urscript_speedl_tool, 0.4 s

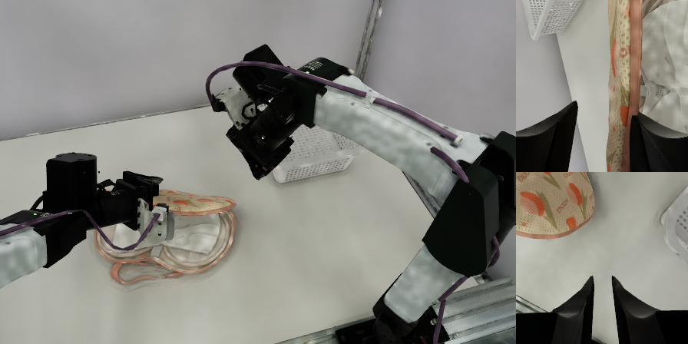R -1 521 438, -39 88 29, 60 0 80, 21. L -201 575 425, 66 50 56, -9 79 -60, 46. Camera 724, 0 77 64, 100 0 0

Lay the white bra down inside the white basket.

speedl(in_tool([0.000, 0.000, 0.000, 0.00, 0.00, 0.00]), a=5) # right
rq_move(195) # right
speedl(in_tool([0.000, -0.006, 0.003, 0.00, 0.01, 0.01]), a=5) # left
rq_move(118) # left
